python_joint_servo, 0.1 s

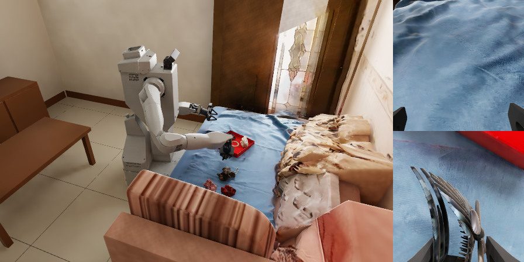R joints -53 -61 70 93 -9 -28 66, 564 -287 57, 1 30 -95, 100 -7 -1, 45. L joints -31 4 2 -127 3 25 0, 445 244 73, 94 0 -34, -1 -100 -2, 89. Torso joints -625. Base. Camera 550 -1787 1302, -11 82 -56, 99 14 0
right.servo_j([-0.918, -1.069, 1.227, 1.625, -0.162, -0.484, 1.145])
right.gripper.move(0.045)
left.servo_j([-0.547, 0.073, 0.039, -2.216, 0.057, 0.441, -0.002])
left.gripper.move(0.089)
torso.move(-0.625)
base.move(0.000, 0.000, 0.000)

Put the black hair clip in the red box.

right.servo_j([-0.918, -1.029, 1.213, 1.640, -0.183, -0.604, 1.102])
right.gripper.move(0.039)
base.move(0.000, 0.000, -0.001)
